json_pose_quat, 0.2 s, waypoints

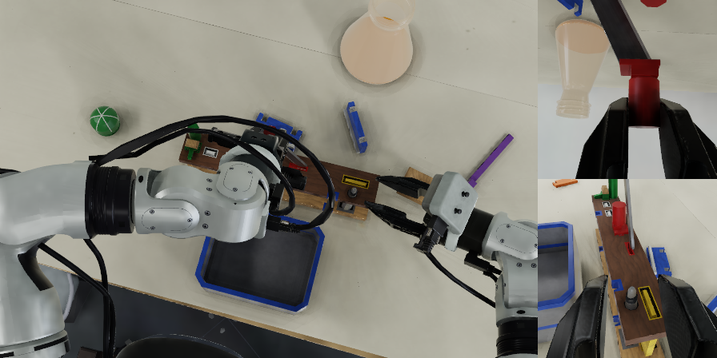R 314 -130 133, 24 94 -26, 97 -25 -1, 28. L 345 8 180, 71 -3 -70, 3 100 -1, 15. Camera 102 -44 918, 25 6 -97, 22 -98 0
{"right": {"position": [0.314, -0.130, 0.133], "rotation": [0.376, -0.630, -0.483, -0.479], "gripper": 0.028}, "left": {"position": [0.345, 0.008, 0.180], "rotation": [0.386, 0.010, 0.922, -0.012], "gripper": 0.015}}

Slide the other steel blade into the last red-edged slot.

{"right": {"rotation": [0.376, -0.629, -0.483, -0.479]}, "left": {"position": [0.344, 0.008, 0.183], "rotation": [0.380, 0.014, 0.925, -0.005], "gripper": 0.000}}
